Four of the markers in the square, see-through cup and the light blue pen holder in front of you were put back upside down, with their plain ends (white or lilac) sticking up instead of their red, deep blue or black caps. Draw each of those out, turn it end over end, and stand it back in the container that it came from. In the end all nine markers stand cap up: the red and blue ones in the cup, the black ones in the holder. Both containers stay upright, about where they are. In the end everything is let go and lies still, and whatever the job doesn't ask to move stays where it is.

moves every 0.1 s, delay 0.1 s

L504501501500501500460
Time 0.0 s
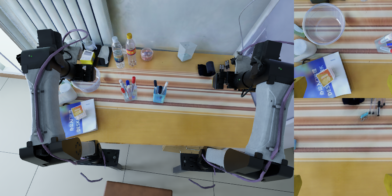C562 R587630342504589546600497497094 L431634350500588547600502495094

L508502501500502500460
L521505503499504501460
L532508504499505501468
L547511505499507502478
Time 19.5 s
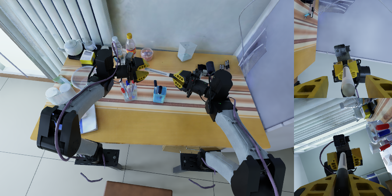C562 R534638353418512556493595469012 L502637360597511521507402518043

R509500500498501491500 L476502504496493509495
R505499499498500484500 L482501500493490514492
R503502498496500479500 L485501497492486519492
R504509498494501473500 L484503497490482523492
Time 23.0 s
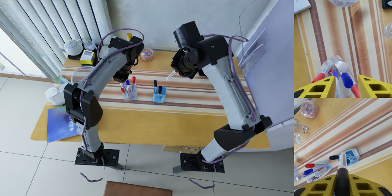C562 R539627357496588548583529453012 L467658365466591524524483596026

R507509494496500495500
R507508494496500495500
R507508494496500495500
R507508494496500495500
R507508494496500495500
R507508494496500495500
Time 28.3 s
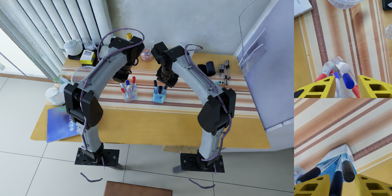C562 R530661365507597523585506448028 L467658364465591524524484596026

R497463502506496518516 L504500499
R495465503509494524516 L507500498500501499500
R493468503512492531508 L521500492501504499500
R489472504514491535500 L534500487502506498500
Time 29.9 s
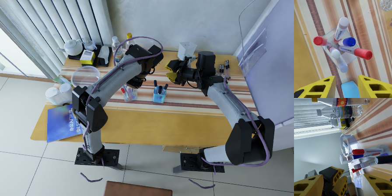C562 R526646371417528548524596486044 L485658357471591530535480592026

R495464498517491524500
R496469497515491520500
R498477497512493514500
R499484496509494510500
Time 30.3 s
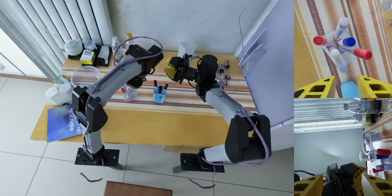C562 R524639371412507546507600497044 L485658357471591530534480592026

R501489496507495506500
R501493496505496504500
R502498497503497502500
R502501497502497501500
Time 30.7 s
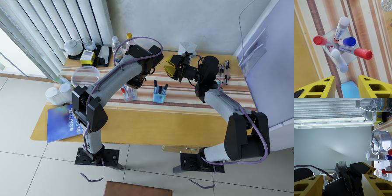C562 R524636371411502545503600501044 L485658357471591530534480592026

R502502497501497501500
R502502497501497501500
R502503497502498501500
R502503498502498501500
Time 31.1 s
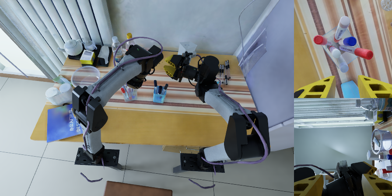C562 R524636371411502545503600501044 L485658357471591530534481592026

R502503498
R502503498
R502503498
R502503498
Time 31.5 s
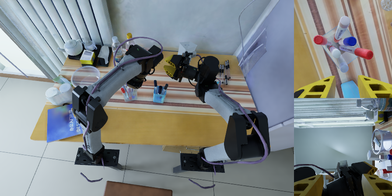C562 R524636371411502545503600502044 L485658357472591530534480592026

R502503498
R502504498
R502503498
R502504498
R502504498
R502503498
R502504498
R502504498
R502504498
R502504498
R502504498
R501503498
R501501499
hold
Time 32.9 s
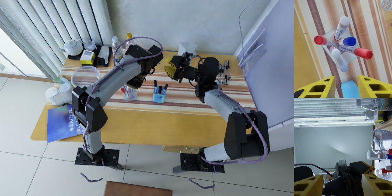C562 R524637371410501544502600502044 L485658357472591530534480592026

hold
hold
hold
L496505500495502501500
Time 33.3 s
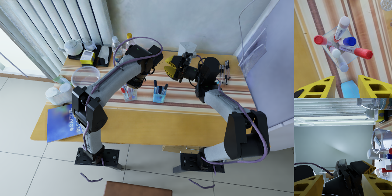C562 R525637371410501543502600503044 L485658357472591530534480592026

L492509500490504502500
L488515500483507501500
L483519501478509500500
L486526504478510498500
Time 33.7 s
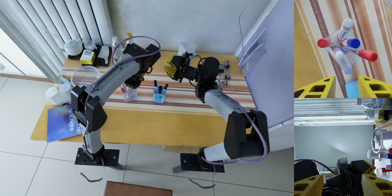C562 R525637371410501543502600503044 L481660357473594522537489592026

L490531506480510497500
L496524504488508497500
L499517503495505498500
L501516502499503499500
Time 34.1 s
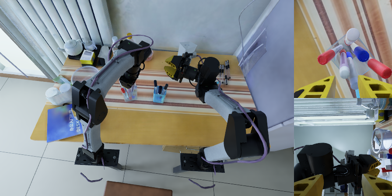C562 R525637371410501543502600503044 L478666358476597511542500591026

L501516503
L501516504501501500500
L501516504
L501515504
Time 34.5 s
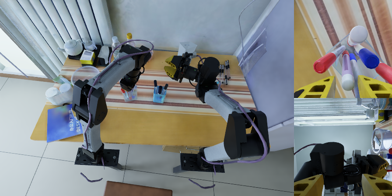C562 R525637371410501543502600503044 L478672358476597509543502590026

L501514503501501500500
L502507502
L502501501501500500500
hold
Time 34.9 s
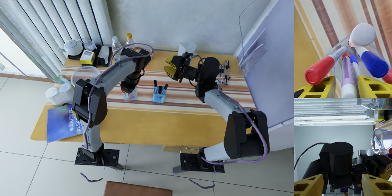C562 R525637371410501543502600503044 L478675358475597509543502590026

hold
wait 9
L500499500500500500495
L500499500500500500495
L500500500500501500492
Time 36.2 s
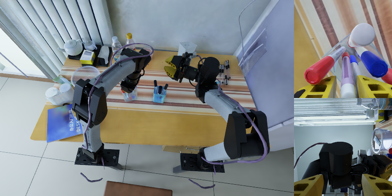C562 R525637371410501543502600503044 L478675358475597509542502591021

L500500500500500500492
L500500500500500500492
L500500500500500500493
L501500500500501500494
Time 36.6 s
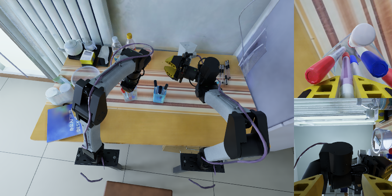C562 R525637371410501543502600503044 L478675358475597509542502591014

L500500500500501500495
L500500500500500500495
R500500498500499500500 L500499499498501501506
R499500497500497500500 L499498497496501502500
R499499491500493500500 L498486497497501500500
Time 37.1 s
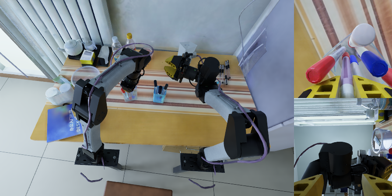C562 R525637370410501543502600503044 L478674358475597509542502591014

R499498486500489500500 L496477496498501499500
R500497482500486500500 L494469495501501500500
R499496480500484500500 L493463494503501500500
R499495483501487500500 L493456489506501499500
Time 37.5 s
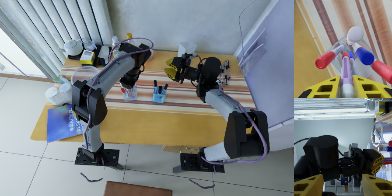C562 R524637366405501532502600502044 L477663358477597513542498591014

R498495486501489500500 L493451487510502497500
R498496491501493500500 L493453486512503493500
R499496495501496500500 L495457487513503490500
R499496498 L494459490514505486500
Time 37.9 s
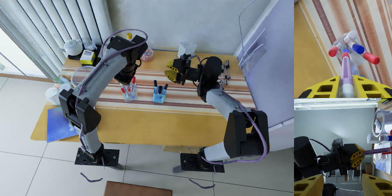C562 R524637364403501526502600502044 L475648354484596525542484589014

R500496499 L494462492514508482500
R500496499 L497470496514510477500
R500496499 L501476501515512473500
R500496499 L512488506514515469500
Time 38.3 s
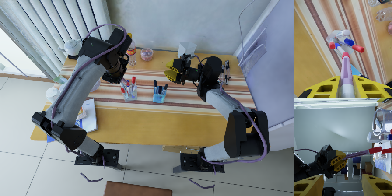C562 R524637364403501526502600502044 L470636349504592539540462583014

R500496499 L521495511515517466500
R500496499 L528500514515518464500
R500496500 L531499516517518462500
R500497500 L532495517519518461500
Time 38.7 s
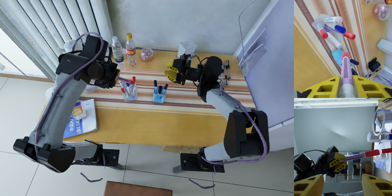C562 R524636364403501525502600503044 L471639347535582545532445577014

L532490517520518460500
L532485517522519459500
L532481516524519459500
L529478513524518461500
